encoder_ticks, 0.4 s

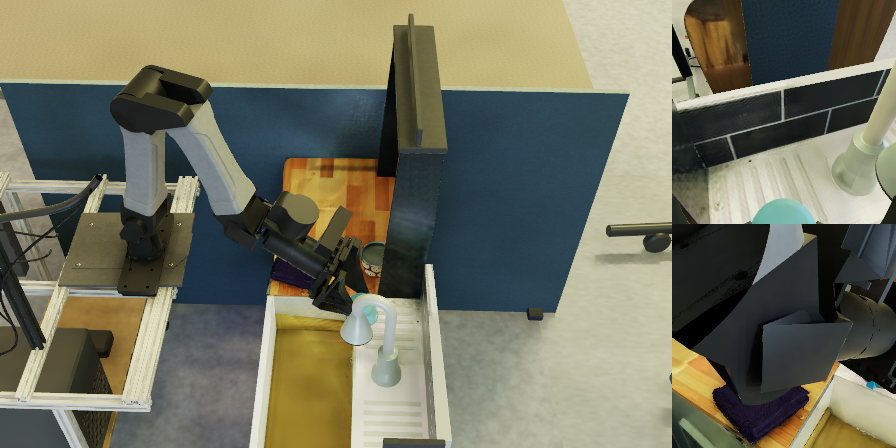R joints -18 101 32 44 1 1, 398 -131 154, 86 -30 -41, -33 -95 0, 45. Camera 379 -948 1184, -2 70 -71, 100 3 0
1845,3193,2416,2548,2060,2054,45

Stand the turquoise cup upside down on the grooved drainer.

1833,3332,2442,2720,2005,2030,38
